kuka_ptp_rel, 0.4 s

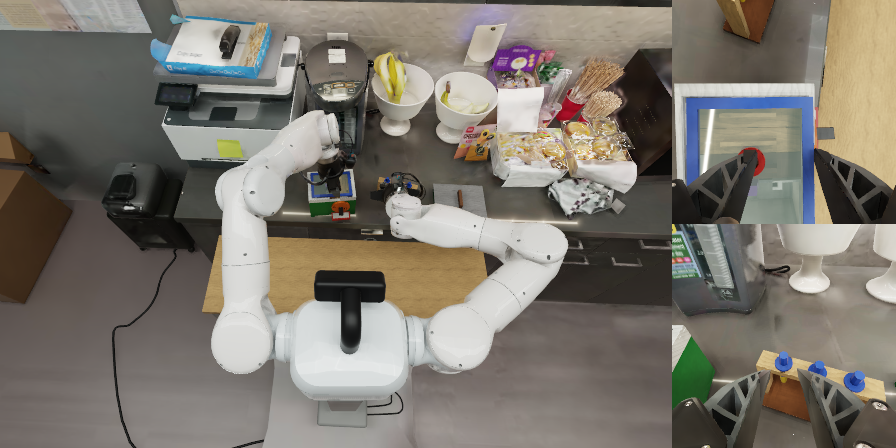R joints 3 -39 -19 -117 114 2 -58, 545 -131 115, 82 6 -57, 7 -100 0, 21. L joints -30 -87 60 -59 -84 25 -64, 516 43 123, -6 -18 -98, -99 -10 8, 44. Camera -162 16 1101, 49 2 -87, 3 -100 -1

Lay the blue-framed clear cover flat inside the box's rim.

R: GRIP(20.5)
L: PTP_REL {A1 0.36, A2 -0.50, A3 -0.04, A4 0.91, A5 -0.04, A6 0.12, A7 -0.42}
L: GRIP(0.0)
